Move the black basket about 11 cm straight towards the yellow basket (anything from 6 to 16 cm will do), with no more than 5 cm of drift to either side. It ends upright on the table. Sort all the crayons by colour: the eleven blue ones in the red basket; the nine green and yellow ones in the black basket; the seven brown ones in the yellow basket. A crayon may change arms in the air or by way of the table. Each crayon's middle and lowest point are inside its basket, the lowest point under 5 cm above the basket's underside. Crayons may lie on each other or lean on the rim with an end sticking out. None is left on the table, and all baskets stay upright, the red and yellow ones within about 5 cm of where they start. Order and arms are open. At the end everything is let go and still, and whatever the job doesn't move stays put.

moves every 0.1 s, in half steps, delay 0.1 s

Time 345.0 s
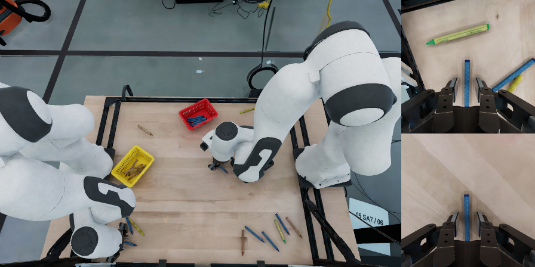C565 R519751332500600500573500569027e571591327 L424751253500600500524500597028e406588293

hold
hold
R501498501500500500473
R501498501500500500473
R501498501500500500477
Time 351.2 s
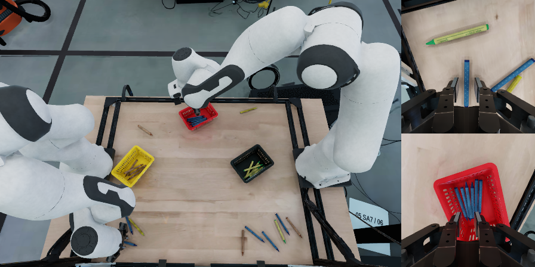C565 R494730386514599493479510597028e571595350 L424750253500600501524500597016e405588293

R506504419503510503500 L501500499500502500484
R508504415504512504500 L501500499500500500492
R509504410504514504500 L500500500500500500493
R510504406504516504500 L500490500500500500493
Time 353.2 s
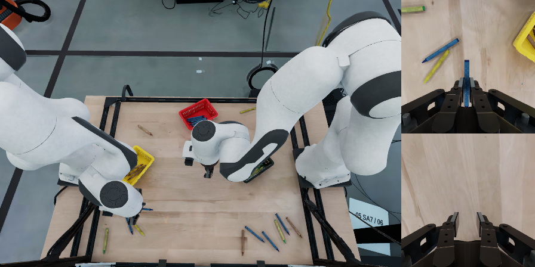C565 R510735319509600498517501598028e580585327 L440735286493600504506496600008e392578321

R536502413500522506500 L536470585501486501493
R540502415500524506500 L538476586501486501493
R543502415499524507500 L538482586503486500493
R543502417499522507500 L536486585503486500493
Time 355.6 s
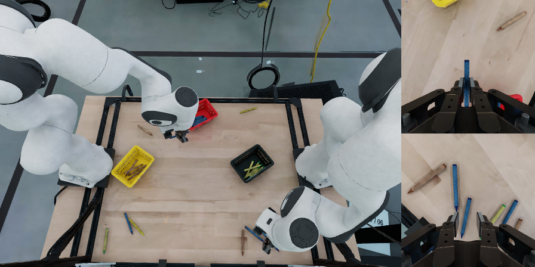C565 R565740256501600501565498576028e596583305 L476728361482598510461484591008e408581334

R518534468497510503500 L553518590507488507493
R507542477497508500500 L555520591506486505493
R499546483 L556522590506486505493
R494544483 L555522585506486505493
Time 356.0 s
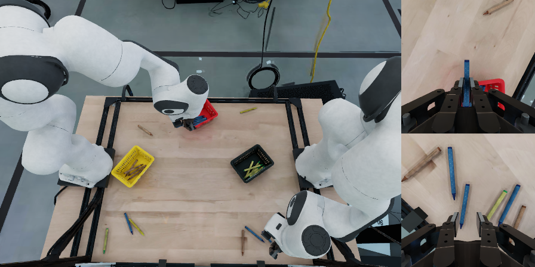C565 R569743254500600501568499574028e595584302 L482727375480597512456480587008e415584335

R488540484 L556526587506488505493
R485536481 L556530587504488504493
R484532479 L556534584504488504493
R484530479 L545564563504490504493
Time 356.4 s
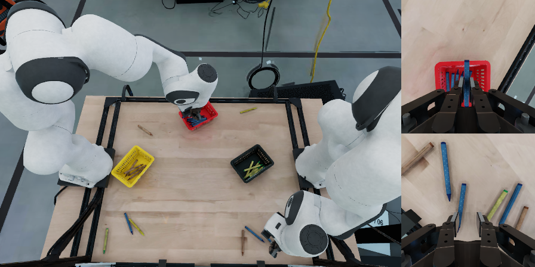C565 R570747255501600501568499573028e592586299 L488727387478597513451477584008e423588338

R484528479 L536590541504492504493
R484526479 L525594520503494503493
R484522479 L523594507
R484518479 L524586503
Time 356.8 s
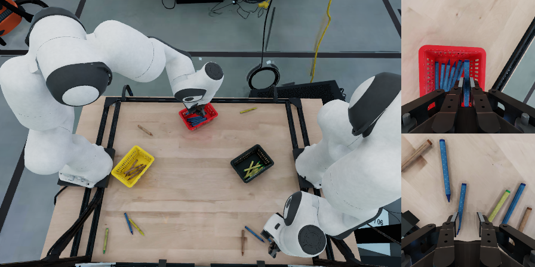C565 R570749254501600501568499573028e591587297 L489736392474596514449475582008e431593339

R482516481 L523564502501498496514
R482514481 L523546502501498496511
R485512484 L524518500501498496511
R491510489 L525500499500498494500
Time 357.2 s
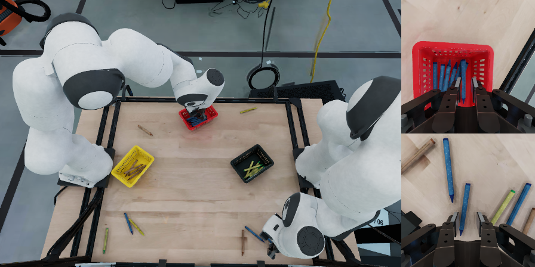C565 R568750253500600500568500573028e590588295 L490741393474595514449474582019e435596340

R497506494 L525482496
L521470492
L515464489
R500496503 L511474488
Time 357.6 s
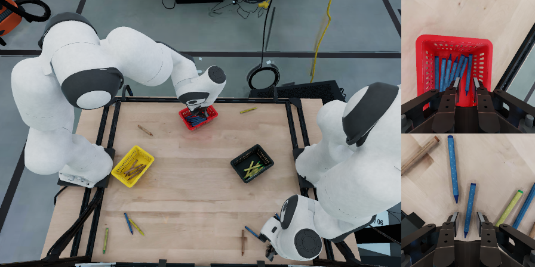C565 R568751252500600500568499573028e589589293 L492736393475596514448475582019e434595340

R500496503 L508478488
R500496503 L505486488
R500496503 L505488488
R500496503 L505490488
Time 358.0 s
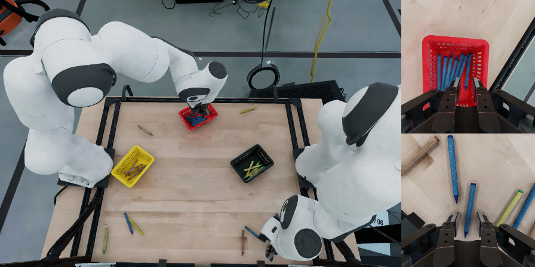C565 R568751252500600500568499573028e589589293 L493732393476596513447475581019e431593340

R500496503 L507488490
R500496503 L507488490
R500496503 L507488490
R500496503 L507494490
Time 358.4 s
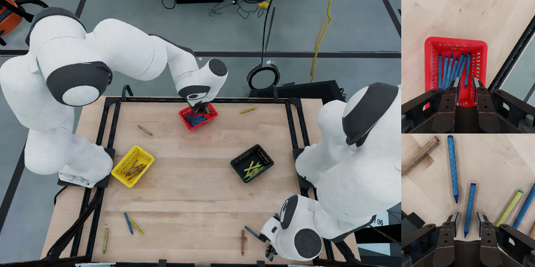C565 R568751252500600500568499573028e589589293 L493729393476596513447476581019e430592339

R501496501 L505500491
R501496501 L505506491
R501496501 L505508491
R502498504 L504510493
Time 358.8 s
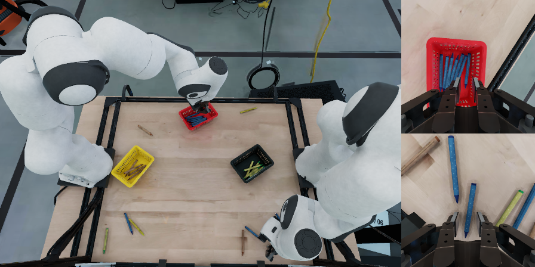C565 R568751251500600500568500573028e589589293 L493728392476596513447476582019e429591339

R502498504 L503508497
R502498504 L500508500
L499508504
L499508504
